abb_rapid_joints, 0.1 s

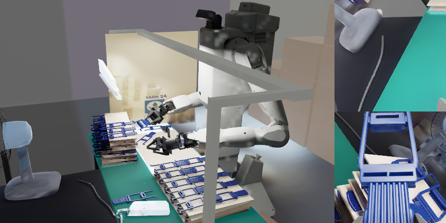R joints 30 -18 0 115 26 16 22, 435 -167 209, 81 57 -14, 51 -57 65, 38. L joints -16 30 -10 -111 -22 3 22, 517 185 197, 80 -50 -34, -58 -48 -65, 75. Camera 950 1645 960, -31 -89 -34, -94 33 0
T_ROB_R: MoveAbsJ [29.7,-17.7,0.2,115.1,25.6,16.2,21.9], vmax, fine, tool0;
T_ROB_R: g_MoveTo 37.7;
T_ROB_L: MoveAbsJ [-15.7,30.5,-9.9,-110.6,-22.0,2.8,22.1], vmax, fine, tool0;
T_ROB_L: g_MoveTo 75.0;

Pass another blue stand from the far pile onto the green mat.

T_ROB_R: MoveAbsJ [27.7,-19.2,2.9,114.9,31.1,19.1,21.3], vmax, fine, tool0;
T_ROB_R: g_MoveTo 11.9;
T_ROB_L: MoveAbsJ [-16.0,33.8,-11.6,-112.5,-25.5,-2.7,22.1], vmax, fine, tool0;
T_ROB_L: g_MoveTo 76.8;
